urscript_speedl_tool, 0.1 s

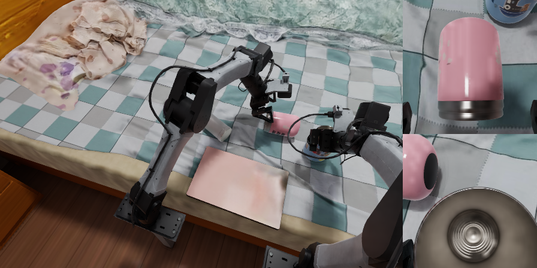R 396 598 393, 6 81 59, 100 -1 -8, 98. L 244 588 521, 61 77 -17, -27 0 -96, 98. Camera 699, -1 82 58, 100 1 0

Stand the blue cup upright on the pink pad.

speedl(in_tool([0.003, 0.001, 0.036, -0.01, 0.03, 0.01]), a=5) # right
rq_move(0) # right
speedl(in_tool([0.000, 0.000, 0.000, 0.00, 0.00, 0.00]), a=5) # left
rq_move(0) # left
